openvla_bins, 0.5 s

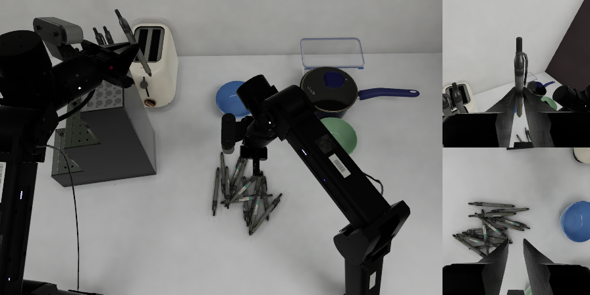R 58 0 815, -26 30 92, 4 -95 32, 21. L -153 -169 589, 63 -57 53, 77 40 -50, 10. Camera 902, -1 -44 -90

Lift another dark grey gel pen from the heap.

132 135 184 111 138 65 65 75 122 137 151 107 143 0
